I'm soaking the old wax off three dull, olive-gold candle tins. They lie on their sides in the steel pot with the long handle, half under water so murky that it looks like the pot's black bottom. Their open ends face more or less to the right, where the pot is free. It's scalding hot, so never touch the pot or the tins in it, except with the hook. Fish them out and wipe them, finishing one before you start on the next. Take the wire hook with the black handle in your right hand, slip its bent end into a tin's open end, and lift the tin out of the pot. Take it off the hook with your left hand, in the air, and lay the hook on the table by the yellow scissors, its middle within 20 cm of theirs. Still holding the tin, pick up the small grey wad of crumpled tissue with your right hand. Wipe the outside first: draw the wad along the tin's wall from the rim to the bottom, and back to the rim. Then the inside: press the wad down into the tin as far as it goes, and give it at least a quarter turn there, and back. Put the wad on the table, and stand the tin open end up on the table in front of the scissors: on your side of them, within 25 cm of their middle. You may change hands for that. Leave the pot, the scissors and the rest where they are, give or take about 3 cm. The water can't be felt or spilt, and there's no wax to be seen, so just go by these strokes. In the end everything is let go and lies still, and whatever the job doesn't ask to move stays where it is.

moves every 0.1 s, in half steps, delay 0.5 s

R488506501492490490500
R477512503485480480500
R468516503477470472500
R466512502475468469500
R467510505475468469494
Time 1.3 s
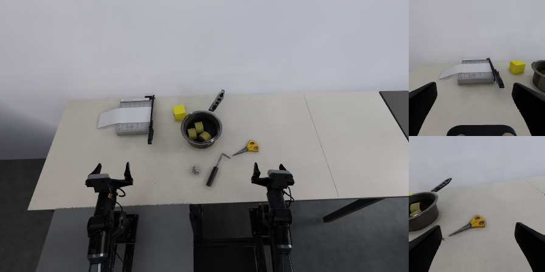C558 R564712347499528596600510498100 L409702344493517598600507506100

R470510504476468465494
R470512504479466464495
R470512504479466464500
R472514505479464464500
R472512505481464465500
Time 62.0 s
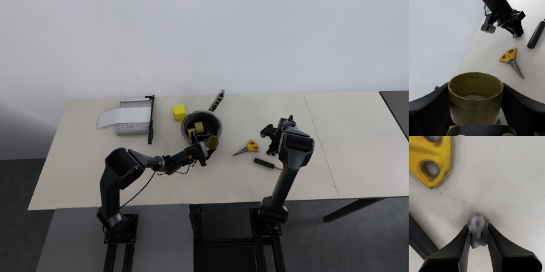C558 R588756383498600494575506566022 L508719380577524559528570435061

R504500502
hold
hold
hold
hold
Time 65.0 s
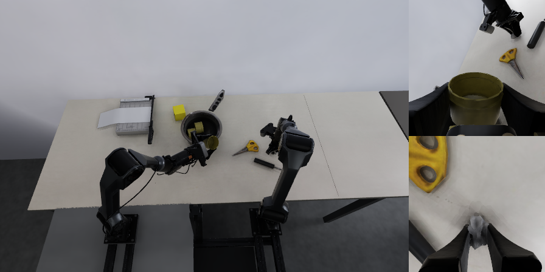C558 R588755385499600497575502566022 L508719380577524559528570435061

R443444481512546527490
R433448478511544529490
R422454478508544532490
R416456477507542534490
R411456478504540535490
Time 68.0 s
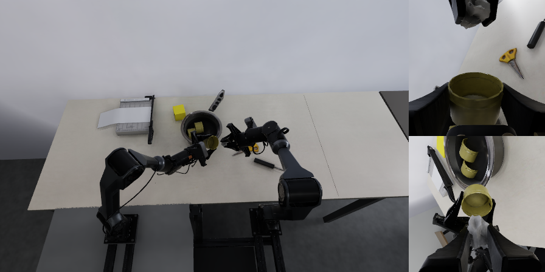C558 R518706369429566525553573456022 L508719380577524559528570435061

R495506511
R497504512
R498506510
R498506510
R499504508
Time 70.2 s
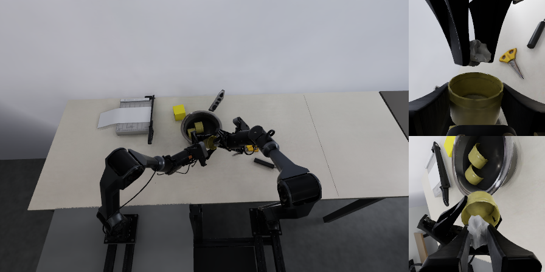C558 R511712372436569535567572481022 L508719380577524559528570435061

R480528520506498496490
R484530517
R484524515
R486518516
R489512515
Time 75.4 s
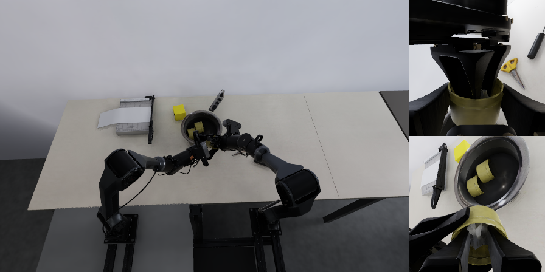C558 R508716376444569546580559509022 L512714377581518556528572437061

R585534501500490467490 L494516499
R586538504495490467490 L496508498
R586540504492490468490
R588538505490488469490
R587534506490486469490
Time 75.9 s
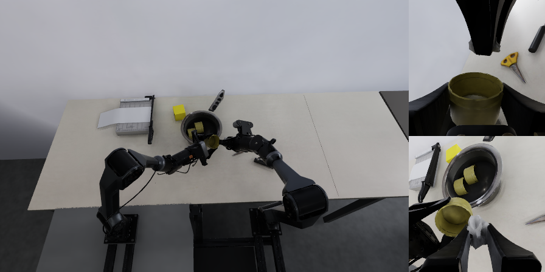C558 R523715374452573549587546517022 L509718380578522558528571435061

R586532508490486469490
R587534506489486471490
R587534506486484472490
R585534506486484474490
R585532506485482476490
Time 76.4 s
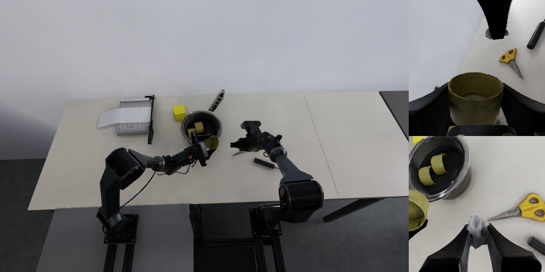C558 R539723376465583543594527522022 L508720380578524559528570435061

R588532505482482477490
R586530504482482477490
R586530504481480478490
R589532503481480478490
R585530501482480481490
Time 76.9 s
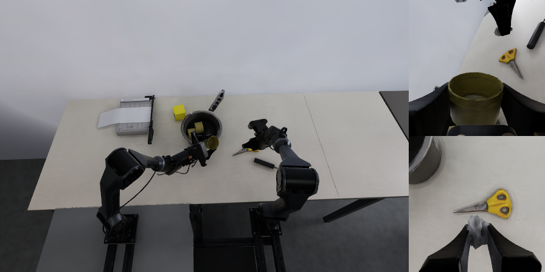C558 R556731380478592533594512531022 L508720380578524559528570435061

R585530501481478483490
R585532501480476482490
R579528500481478483490
R566534495478478486490
R550536492479478488490
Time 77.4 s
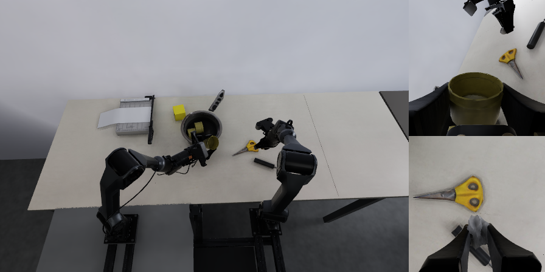C558 R572738383488597520590502543022 L508720380578524559528570435061

R540536489480480491490
R527522488485486493490
R520516489489492495490
R514514489493496497490
R512514488
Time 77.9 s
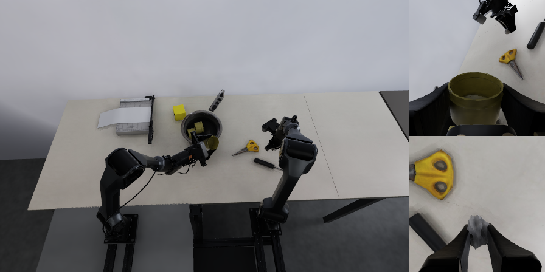C558 R585746386496599509583498556022 L508719380578524559528570435061

R509512489
R509510491496500498490
R509506491
R509502491
R509496491
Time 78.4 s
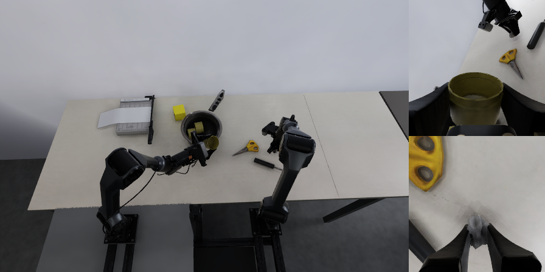C558 R589754386499600499576501565022 L508719380578523559528570435061

R509496491
R509496491
R509496491498500499531
R506496492498500499531
R506496492500500500524
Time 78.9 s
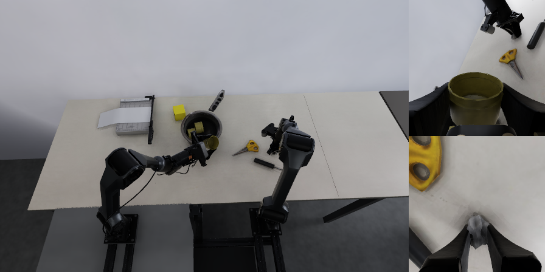C558 R589756385499600498575502566022 L508719380578523559528570435061

R503498493500502500505
R502496496
R499494502
R500494504
R500494504
R499496502
R498492505
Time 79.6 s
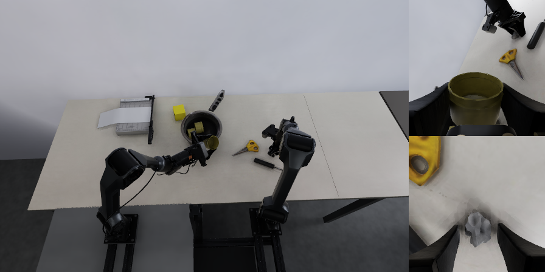C558 R590757384499600496575503566051 L508719380578523559528570435061

R494490508
R495492506
R495492506
R496494505
R494496504
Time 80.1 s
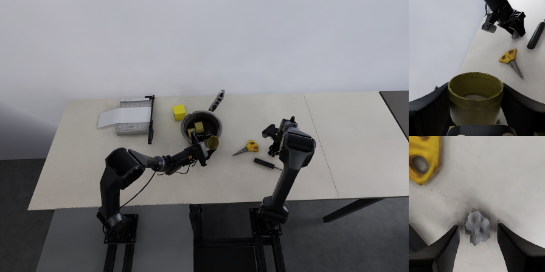C558 R590756384499600497575502566051 L508719380578523559528570435061

R494498504
R494498504
R497498503
hold
hold
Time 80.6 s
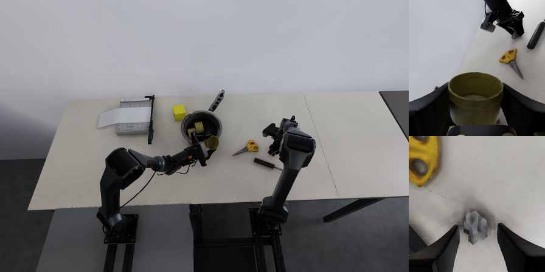C558 R590755385500600498576502565051 L508719380578523559528570435061

hold
hold
R495500502500490500500
R489500504500480500500
R489500504500482500500
R493500501500486500500
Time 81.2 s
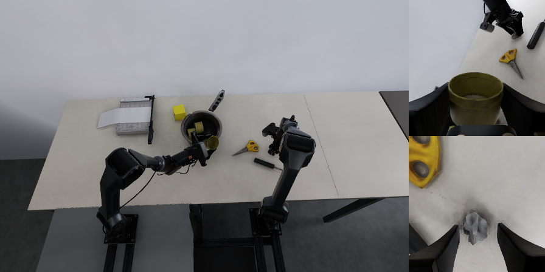C558 R590755385499600498575502566051 L508719380578523559528570435061

R497500501500494500500
hold
hold
hold
hold
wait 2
